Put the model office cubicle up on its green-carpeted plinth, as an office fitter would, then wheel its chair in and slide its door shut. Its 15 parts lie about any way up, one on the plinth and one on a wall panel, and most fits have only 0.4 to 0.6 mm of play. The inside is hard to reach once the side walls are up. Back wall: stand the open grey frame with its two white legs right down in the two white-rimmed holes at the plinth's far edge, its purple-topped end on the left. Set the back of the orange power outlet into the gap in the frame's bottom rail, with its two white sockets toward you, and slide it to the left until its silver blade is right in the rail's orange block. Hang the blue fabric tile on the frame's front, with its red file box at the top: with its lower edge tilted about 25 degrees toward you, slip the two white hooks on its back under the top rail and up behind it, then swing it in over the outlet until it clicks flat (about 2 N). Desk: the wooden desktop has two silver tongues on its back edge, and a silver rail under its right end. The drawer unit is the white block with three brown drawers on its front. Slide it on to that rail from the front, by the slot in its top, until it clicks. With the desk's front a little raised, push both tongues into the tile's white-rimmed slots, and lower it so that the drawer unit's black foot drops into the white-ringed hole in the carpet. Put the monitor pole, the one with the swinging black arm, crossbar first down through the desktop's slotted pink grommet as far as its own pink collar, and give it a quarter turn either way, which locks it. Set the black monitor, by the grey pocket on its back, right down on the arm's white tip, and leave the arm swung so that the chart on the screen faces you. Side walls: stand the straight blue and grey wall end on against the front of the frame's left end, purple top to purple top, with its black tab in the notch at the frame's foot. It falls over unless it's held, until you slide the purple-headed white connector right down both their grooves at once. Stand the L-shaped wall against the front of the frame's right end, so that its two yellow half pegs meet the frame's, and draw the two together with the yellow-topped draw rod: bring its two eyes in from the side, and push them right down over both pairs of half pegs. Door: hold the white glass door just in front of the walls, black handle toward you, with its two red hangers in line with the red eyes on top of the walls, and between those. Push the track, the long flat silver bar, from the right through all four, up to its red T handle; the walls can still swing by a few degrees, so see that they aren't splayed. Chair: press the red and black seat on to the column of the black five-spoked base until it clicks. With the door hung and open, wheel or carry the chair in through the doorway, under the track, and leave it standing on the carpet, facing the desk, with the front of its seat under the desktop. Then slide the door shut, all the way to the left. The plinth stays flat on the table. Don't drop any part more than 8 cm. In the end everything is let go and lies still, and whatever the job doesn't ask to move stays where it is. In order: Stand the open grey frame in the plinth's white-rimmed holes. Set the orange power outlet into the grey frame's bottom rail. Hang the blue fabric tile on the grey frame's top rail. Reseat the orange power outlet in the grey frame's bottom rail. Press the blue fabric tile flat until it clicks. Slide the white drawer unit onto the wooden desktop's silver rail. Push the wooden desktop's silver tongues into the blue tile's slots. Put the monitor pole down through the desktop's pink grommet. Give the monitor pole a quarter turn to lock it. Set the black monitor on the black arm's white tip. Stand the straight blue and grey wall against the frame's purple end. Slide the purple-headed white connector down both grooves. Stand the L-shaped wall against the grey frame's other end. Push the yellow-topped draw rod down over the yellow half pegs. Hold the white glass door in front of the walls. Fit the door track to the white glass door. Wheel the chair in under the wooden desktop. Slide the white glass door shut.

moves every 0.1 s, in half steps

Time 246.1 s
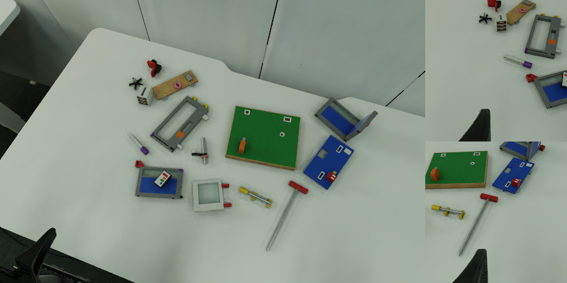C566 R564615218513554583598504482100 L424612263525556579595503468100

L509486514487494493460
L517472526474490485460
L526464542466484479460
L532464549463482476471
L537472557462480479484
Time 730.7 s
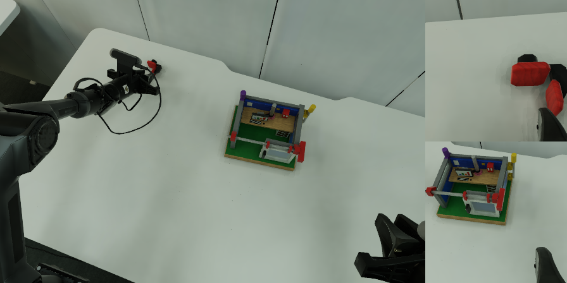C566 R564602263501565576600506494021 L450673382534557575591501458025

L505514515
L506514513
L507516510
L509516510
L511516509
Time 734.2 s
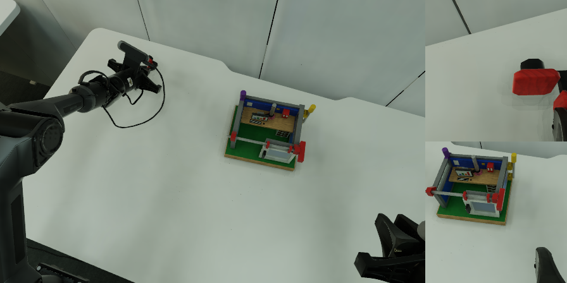C566 R564602263501565576600506494021 L450672385524562575586523453005

L486496488504518545496
L490498488501520544496
L494500489499522544496
L498498492497522543496
L498496494497524545496
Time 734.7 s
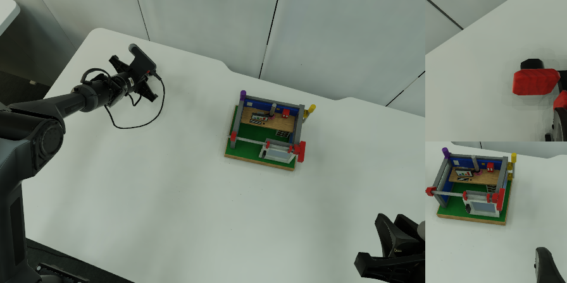C566 R564602263501565576600506494021 L448674381515569570567545441005

L497488499499526544496
L496484501501526544496
L495482504499526542496
L495482504499526542496
L494480502497526543496
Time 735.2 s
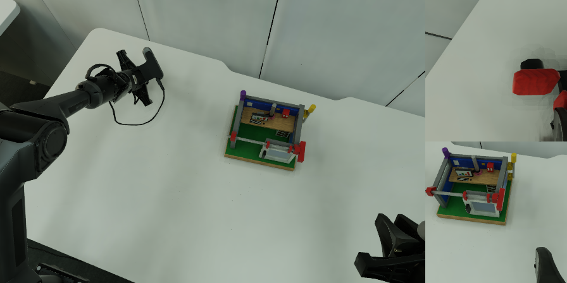C566 R564602263501565576600506494021 L447674380507575566539559429005

L494480500498524540496
L492478501497524543496
L490476501497526543496
L488474502497526543496
L486474502497526543496
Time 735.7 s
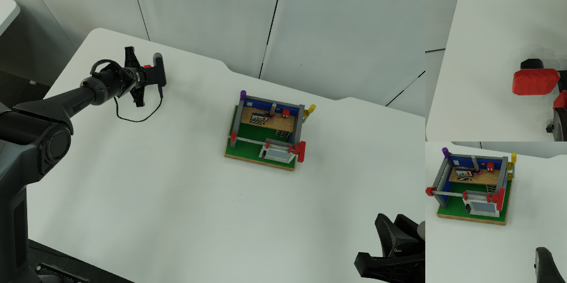C566 R564602263501565576600506494021 L446672378497578562508562422005

L485472500497526543496
L485470500495526544496
L484468501495524544496
L484466501495524544496
L481464500493524544496
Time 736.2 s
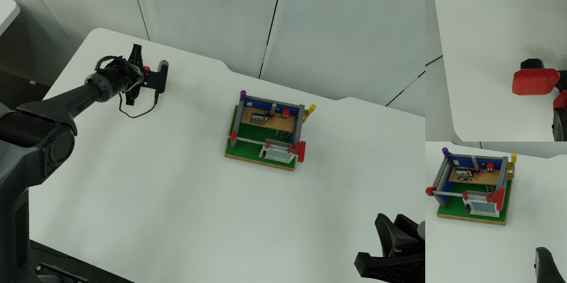C566 R564602263501565576600505494021 L444669377485580559477555420005

L481462500493524544496
L480460498493524544496
L480458498493524544496
L479458498491522545496
L477456501489522545496
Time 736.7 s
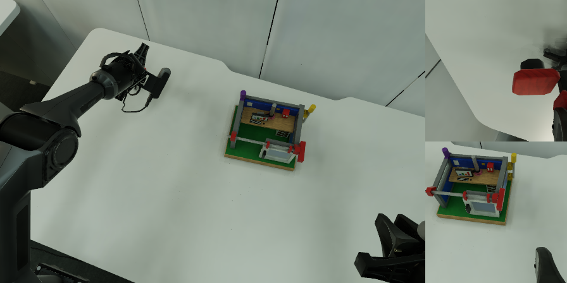C566 R564602263501565576600505494021 L441663375473578556449538423005

L477458501487522544496
L477462501484524541496
L479470500481524540496
L480478498478522536496
L484490497478518530496
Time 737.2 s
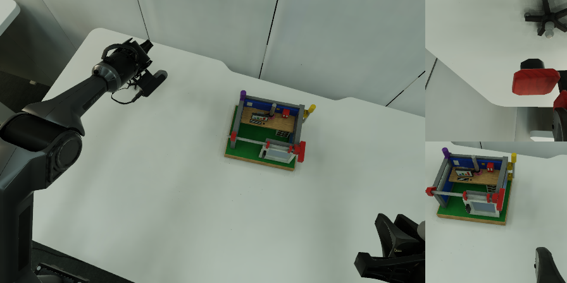C566 R564602263501565576600505494021 L438656376463576553430514430005

L488502495481514525496
L490514495486508517496
L492522496490504509496
L496524499495502506496
L494522500
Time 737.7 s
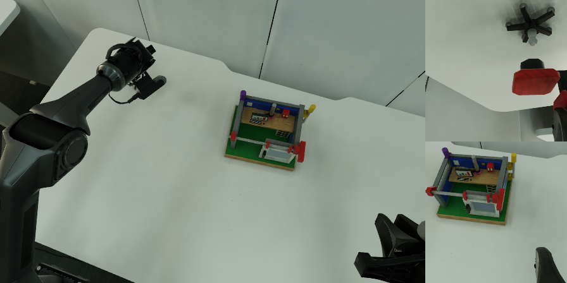C566 R564602263501565576600505494021 L437658375460577550425504434005

L494522502
L494522502497500505496
L494522502
L494514502
L495504506
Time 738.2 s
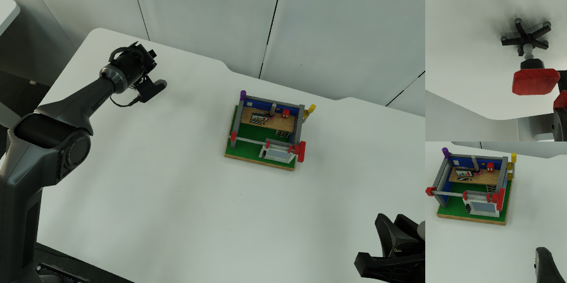C566 R564602263501565576600505494021 L437662374459578548425501434005

L495500506
L497500505
L495500506
L497500505
L497500505
hold
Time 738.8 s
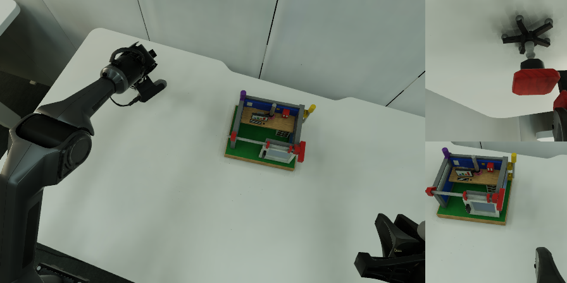C566 R564602263501565576600505494021 L437662375458577549425501434005

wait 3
L500504500
L499510498
L499514498
L499516498
L499514496
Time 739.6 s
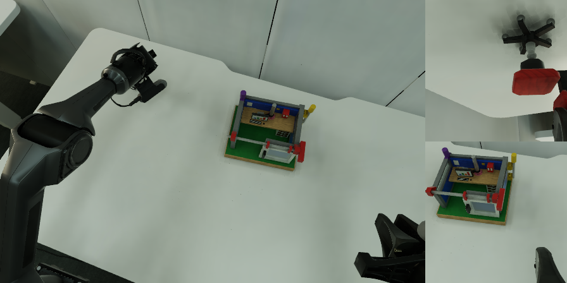C566 R564602263501565576600505494021 L437662375458576549425501433005

L501512496
L501510496
L499510496
L501508496
L501508496
L499508496
L499504498
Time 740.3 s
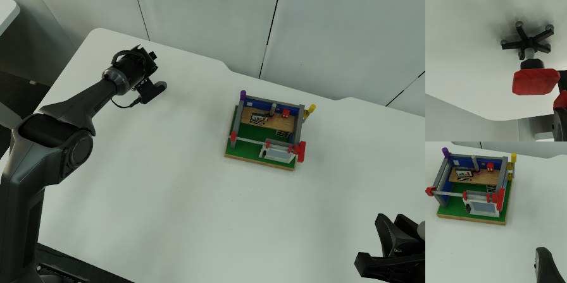C566 R564602263501565576600505494021 L437664375458577548425501434005

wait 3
L499508498
L501514497
L501516497
L501518497
L501518497
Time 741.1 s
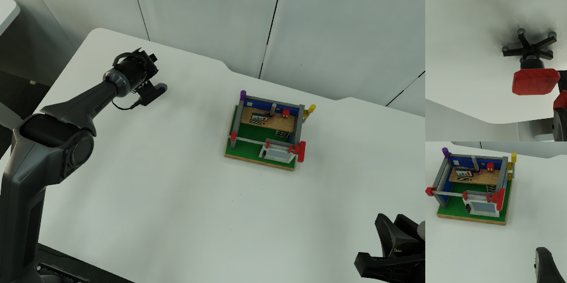C566 R564602263501565576600505494021 L436665374458576549425501434005

L501522496
L501520496
L503518495
L501512496
L501512496
L501512496
L501512496
L501512496
L501512496
L501510496
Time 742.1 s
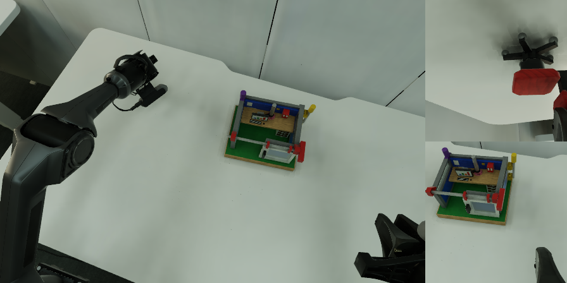C566 R564602263501565576600505494021 L436667374458576549425501434005

L502500499496502501496
L504488501494502502496
L503480501
L502472499
L502466499
L500458500
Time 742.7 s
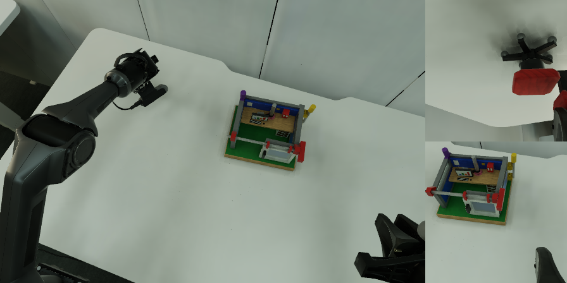C566 R564602263501565576600505494021 L437666374458577548424499435005

L500460500
L499462503
L499462504
L499462504
L499462504
L499462504
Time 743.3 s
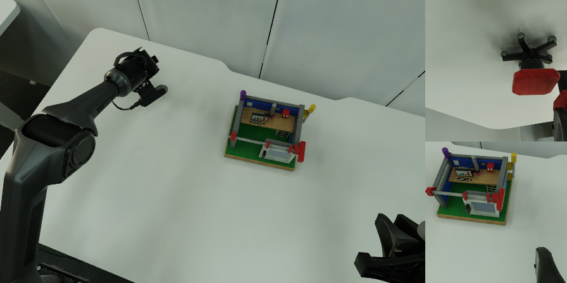C566 R564602263501565576600505494021 L437666374458578546424497435005

L500464506
L501472508
L502482506
L501494502
hold
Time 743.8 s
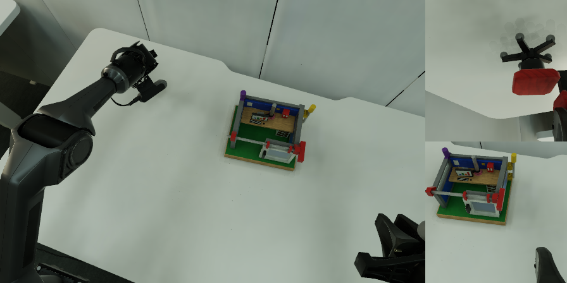C566 R564602263501565576600505494021 L437662375458577548425499434005

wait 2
L526500483500504500496
L550500467500508500496
L569500453500510500496
L556502465500508500496
L551500463503508501496
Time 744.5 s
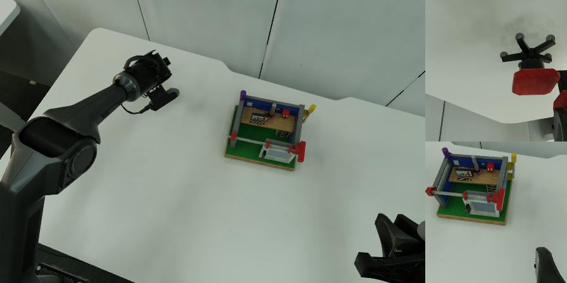C566 R564602263501565576600505494021 L448661368460578549421499438005

L551500456503510501496
L557500448503510501496
L547502462502510499496
L548502460502510499496
L548502451502512499496
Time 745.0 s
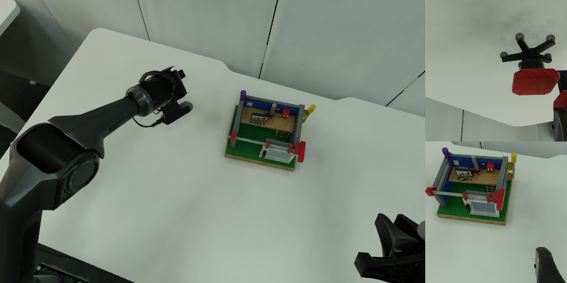C566 R564602263501565576600505494021 L457660359463577551418499442005

L551502442503512501496
L542502455503510501496
L542502453502512499496
L541502445502512499496
L543502436502514499496
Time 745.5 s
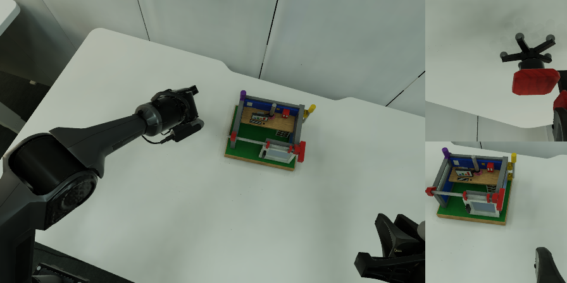C566 R564602263501565576600505494021 L466659346466577554414498449005

L537504451502512499496
L536504449502514499496
L536504442502516499496
L541502432502518499496
L536504447502516499496
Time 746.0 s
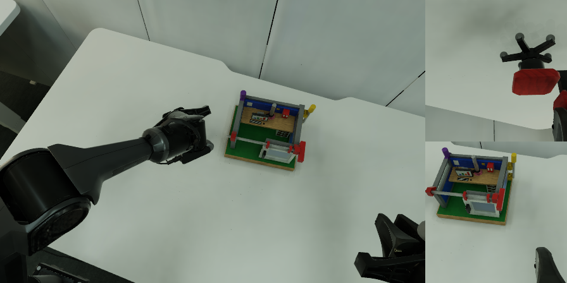C566 R564602263501565576600505494021 L475658334472577558409499458005

L533504445500518500496
L533506439500520500496
L535506430500522500496
L531506444501518497496
L525508452501516497496
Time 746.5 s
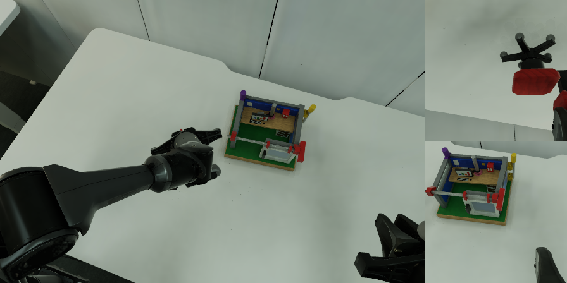C566 R564602263501565576600505494021 L481658321480577561405499469005

L518508459499514498496
L515510460500514500496
L514510464500512500496
L507508477500508500496
L505514484500506500496
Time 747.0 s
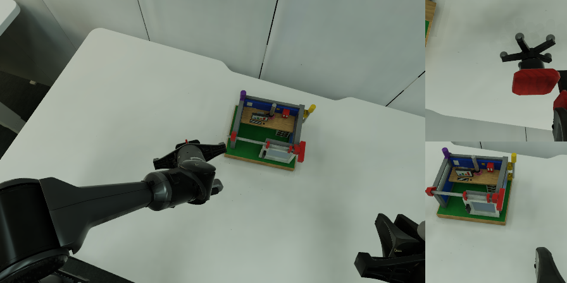C566 R564602263501565576600505494021 L484658314484577562403500476005

L503518489
L502522487500506500496
L502524487498506501496
L502528487498506501496
L500528487498506501496
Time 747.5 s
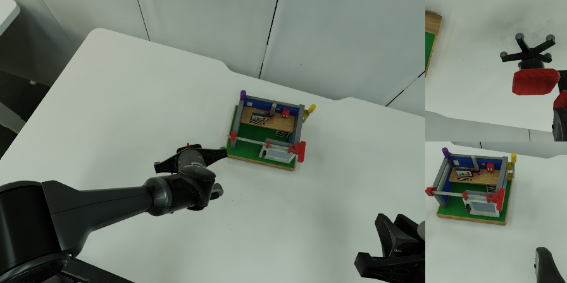C566 R564602263501565576600505494021 L485660313487577563402501478005

L498526488
L497524490
L498520494
L498518494
L496518495
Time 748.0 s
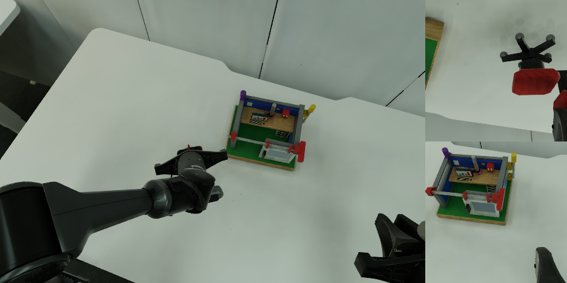C566 R564602263501565576600505494021 L485661312488577563402502479005

L496518495
L497516497
L497512499
L499506498
hold
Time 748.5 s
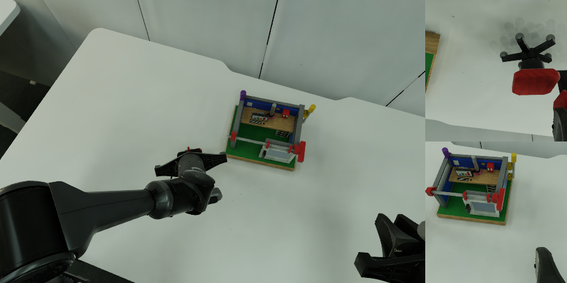C566 R564602263501565576600505494021 L485663311487577562402500480005

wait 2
L498504501
L498508501
L498512501
L501512502
L499512503
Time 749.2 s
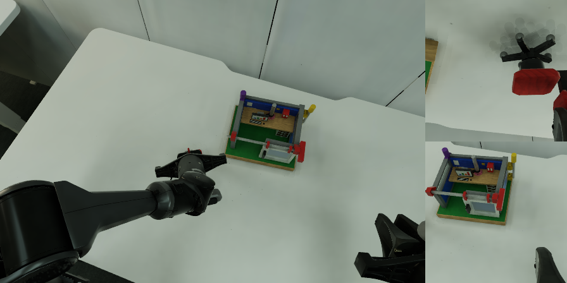C566 R564602263501565576600505494021 L485665311487577562402500480005

L499512503503500501496
L499508503
L499504503
hold
hold
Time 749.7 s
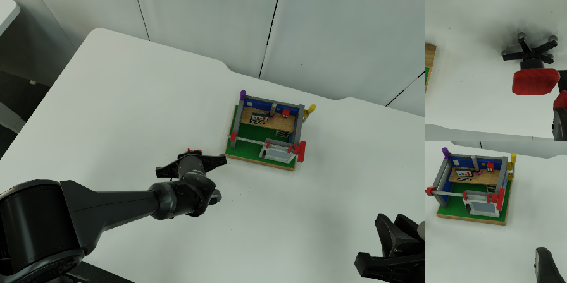C566 R564602263501565576600505494021 L485666312487576563402500480005

hold
L500500500500500500526
L500500500500500500526
L500500500500500500517
hold
hold
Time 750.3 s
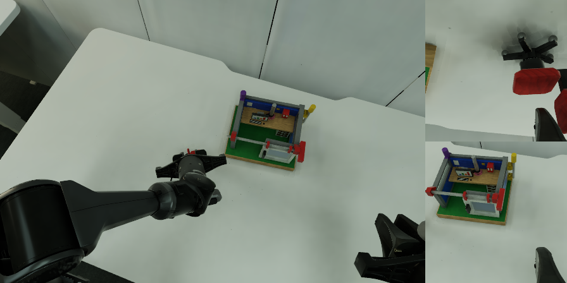C566 R564602263501565576600505494021 L485666311487576563402500480029

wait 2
L501488491
L504476480
L502470472497498499500
L497466470497496497500
L488482475492494494500
L483500480487492492500
